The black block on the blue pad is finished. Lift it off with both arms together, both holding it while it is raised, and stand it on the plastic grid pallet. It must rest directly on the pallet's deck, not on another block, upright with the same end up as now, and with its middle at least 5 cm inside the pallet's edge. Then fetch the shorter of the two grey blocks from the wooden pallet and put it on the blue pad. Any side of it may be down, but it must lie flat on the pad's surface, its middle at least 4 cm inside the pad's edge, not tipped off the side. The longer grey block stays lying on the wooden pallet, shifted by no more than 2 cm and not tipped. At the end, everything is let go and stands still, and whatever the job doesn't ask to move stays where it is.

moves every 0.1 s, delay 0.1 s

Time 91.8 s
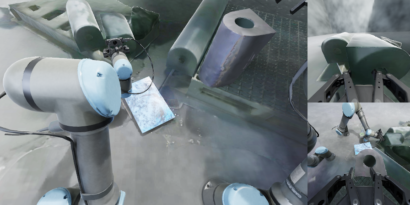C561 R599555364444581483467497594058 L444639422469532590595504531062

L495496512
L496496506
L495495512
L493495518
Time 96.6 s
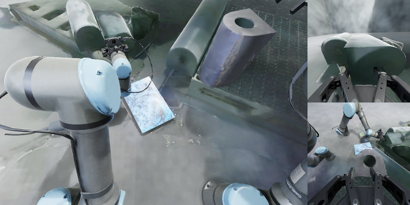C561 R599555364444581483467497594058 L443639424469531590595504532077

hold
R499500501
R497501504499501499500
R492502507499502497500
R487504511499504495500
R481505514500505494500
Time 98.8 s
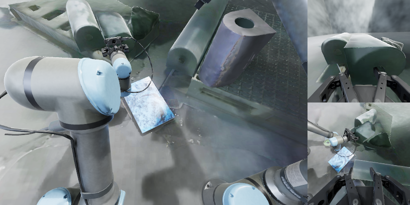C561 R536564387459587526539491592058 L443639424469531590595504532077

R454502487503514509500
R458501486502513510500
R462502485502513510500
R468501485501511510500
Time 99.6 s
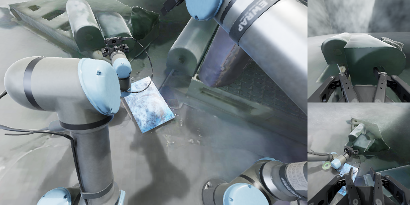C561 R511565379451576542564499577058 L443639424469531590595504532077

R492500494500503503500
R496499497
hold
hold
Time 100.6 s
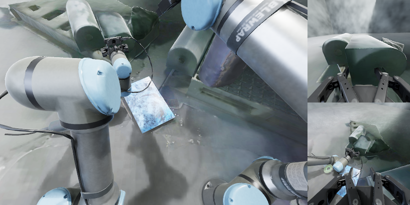C561 R509565377450575544566500575058 L442638424468529590594503533083

L498501502504498501500
L498501502503499501500
L498501501503499501500
L498501501503498500500
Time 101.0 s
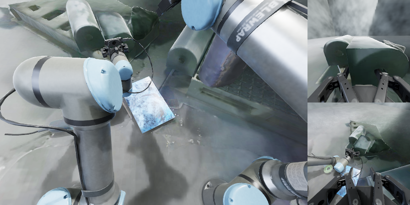C561 R509565377450575544566500575058 L441638425466525591594502535082

L498502501504498500500
L499501501504498500500
L499502501503498500500
L499501502503498500500
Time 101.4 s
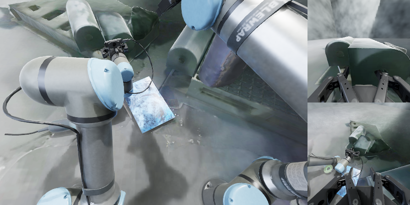C561 R509565377450575544566500575058 L441638425463520591593500538082

L499502501
hold
hold
hold
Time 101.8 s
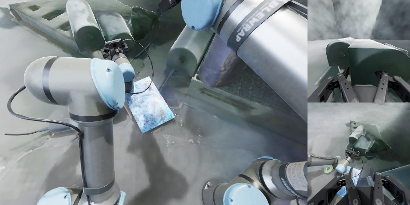C561 R509565377450575544566500575058 L440638426462519591592499539082

hold
L500500500
L500498500
L500496500
L500494500
L500493500
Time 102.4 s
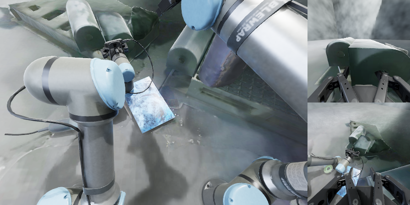C561 R509565377450575544566500575058 L440638426462519590592500539082

L500492501499500500500
L499490502499500499500
L499489502498500499500
L499488503
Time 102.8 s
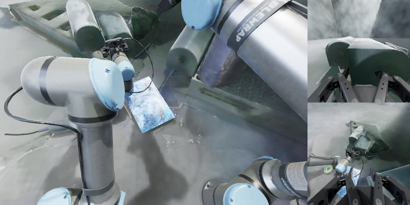C561 R509565377450575544566500575058 L440637426462522590592501538082

L498487503499500499500
L498487503
L498487502499500498500
L498489502
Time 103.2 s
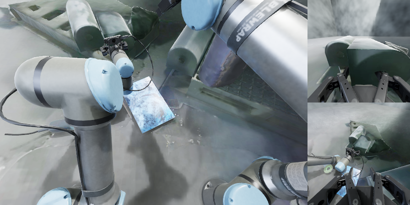C561 R509565377450575544566500575058 L440636426463525589592501538082

L498489501
L499491501
L499491501
L499491501
L499491501
L499491501
L499491501
L500491501
L501491501502499500500
L503491501502497500500
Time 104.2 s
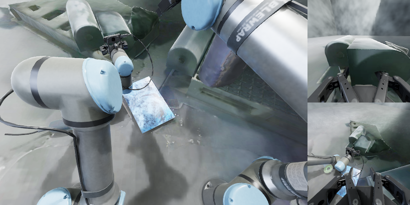C561 R509565377450575544566500575058 L440636427463527589592501538082

L505491502502496500500
L507492503502496500500
L506493503502497500500
L505493502
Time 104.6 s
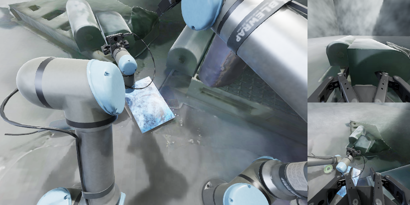C561 R509565377450575544566500575058 L442635427458526587590501543082

L504494502502498500500
L504494502
L505493502502497500500
L503494502
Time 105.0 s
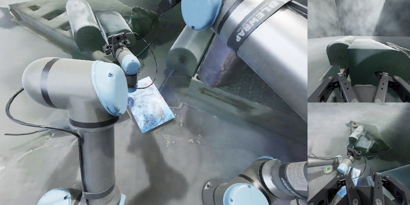C561 R509565377450575544566500575058 L443635427457526586589501545082

L504493502
L503494502501499499500
L503494502501498499500
L503493502
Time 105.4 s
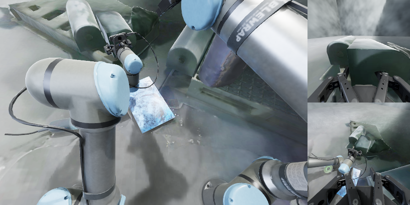C561 R509565377450575544566500575058 L444635427455527585588501547082

L502493502502498500500
L503494502
L503494502502498500500
L503494502
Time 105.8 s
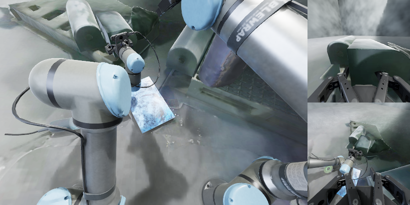C561 R509565377450575544566500575058 L445635428453526584588501548082

L503494502
L502494502501499500500
L502494501501498500500
L502493501
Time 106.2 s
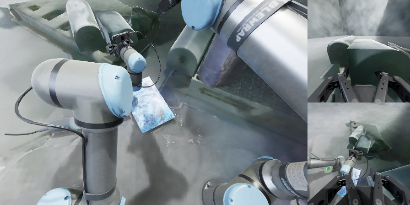C561 R509565377450575544566500575058 L446635428452526584587501550082

L502494501
L501493502
L501494502
L500493501
L500494501
L500494501
L500494501
L500494501
L500494501
L499494500
L498494500
L497493498502502499500
L495493497502503499500
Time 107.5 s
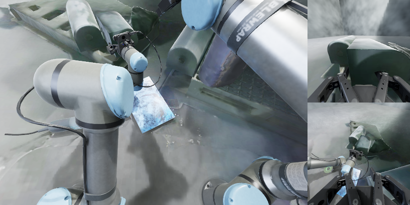C561 R509565377450575544566500575058 L447636428452526583587501550082

L494492497502504500500
L494489497502503500500
L495489498502502500500
L496489498503502499500
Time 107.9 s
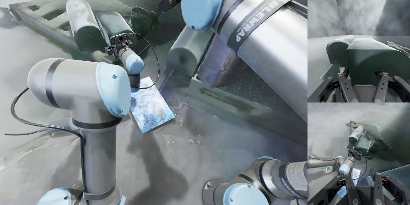C561 R509565377450575544566500575058 L445636427455527585589501546082

L497489499503502500500
L496490498503502500500
L497489498
L497489498502502500500
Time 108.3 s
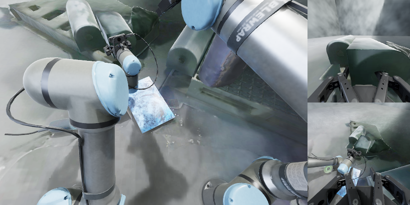C561 R509565377450575544566500575058 L444636426457526586590501544082

L497489499
L497488499502502499500
L498489499503501499500
L497489498503502499500
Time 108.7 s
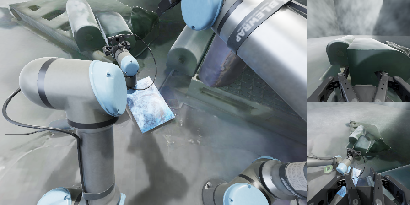C561 R509565377450575544566500575058 L443636426459527587591501542082

L498489499503502500500
L500500500500500500500
L500500500
L504496504
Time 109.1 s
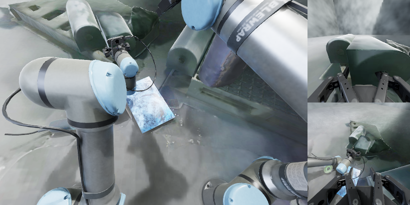C561 R509565377450575544566500575058 L443638425460528587591502542082

L504500502
L504501501
L502502498
L502502499
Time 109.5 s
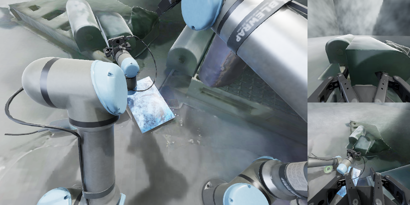C561 R509565377450575544566500575058 L444638425459527587591501542082

hold
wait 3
L499498500
L498495499
L498493499
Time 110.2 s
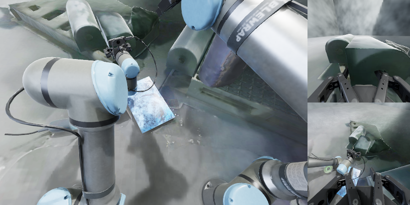C561 R509565377450575544566500575058 L444638425460527587591501542082

L498492499
L498492501
L498490501
L498489502
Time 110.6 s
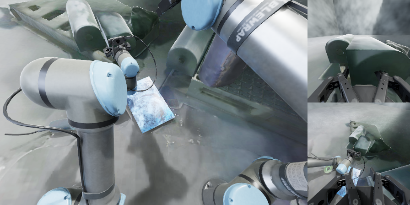C561 R509565377450575544566500575058 L444638425460528587591502542082

L497487503
L497485503503500500500
L496485503503500500500
L498487502503499500500
